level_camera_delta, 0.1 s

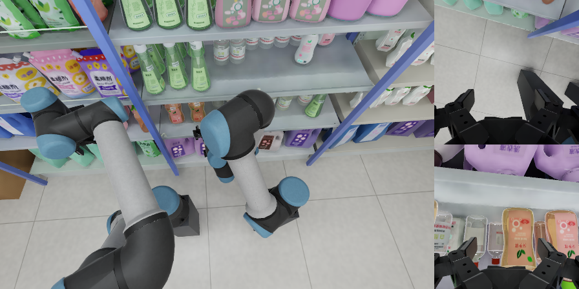R -74 937 587, -20 48 85, -97 -1 -23, 85. L -477 728 356, 0 100 -2, 95 1 31, 85. Camera 1029, -2 89 45, 100 2 0

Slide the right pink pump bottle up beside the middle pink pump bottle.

R576501516494496498501 L500500500500500500500
